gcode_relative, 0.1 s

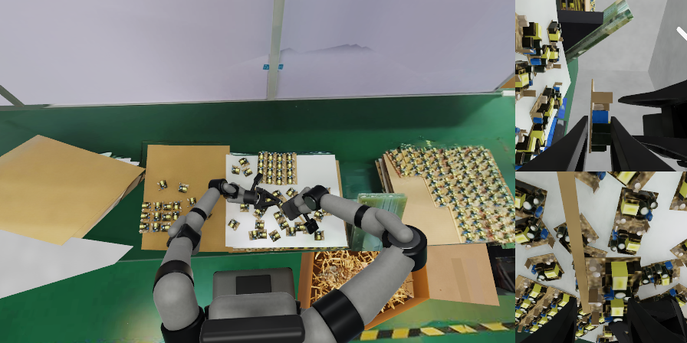R 362 -158 121, 20 13 -97, -54 84 0, 35. L 402 -110 87, -20 -98 1, 2 1 100, 16. Camera 63 -5 1163, 40 -3 -91, -4 -100 1

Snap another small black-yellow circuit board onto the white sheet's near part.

T1 G91 G1 X-1.9 Y2.2 Z-0.2 A0.0 B0.1 C0.3 S36.1
T2 G91 G1 X0.0 Y0.0 Z0.0 A0.0 B0.0 C0.0 S0.0
